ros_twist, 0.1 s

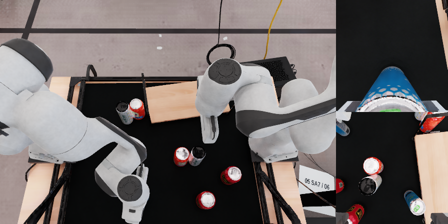R -1 -133 350, 1 2 -100, 100 3 1, 77. L -229 96 110, 0 0 -100, -99 16 0, 53. Camera -287 -4 1050, 40 -1 -91, -1 -100 1

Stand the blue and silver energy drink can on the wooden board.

right_twist: {linear: {x: 0.000, y: 0.000, z: 0.000}, angular: {x: 0.00, y: 0.00, z: 0.00}}
right_gripper: {position: 0.077}
left_twist: {linear: {x: 0.002, y: 0.003, z: 0.071}, angular: {x: 0.00, y: 0.00, z: 0.00}}
left_gripper: {position: 0.012}
